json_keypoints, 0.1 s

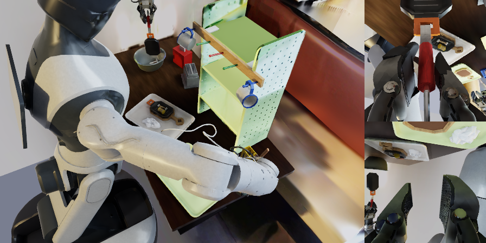R 334 -287 132, -19 73 -66, -93 -35 -12, 30. L 430 499 320, -8 -23 -97, 85 -53 5, 15. Camera -40 -735 1077, 31 57 -76, 88 -47 0
{"right": {"points": [356.7, -374.3, 211.6, 357.4, -278.3, 135.4, 311.2, -295.6, 129.4]}, "left": {"points": [440.1, 526.6, 436.0, 445.3, 489.6, 320.7, 415.4, 508.1, 318.8]}}

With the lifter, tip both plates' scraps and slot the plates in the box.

{"right": {"points": [356.7, -374.2, 211.6, 357.7, -278.2, 135.3, 310.9, -295.7, 129.3]}, "left": {"points": [449.0, 508.5, 442.9, 445.6, 478.8, 326.2, 430.6, 492.0, 325.0]}}
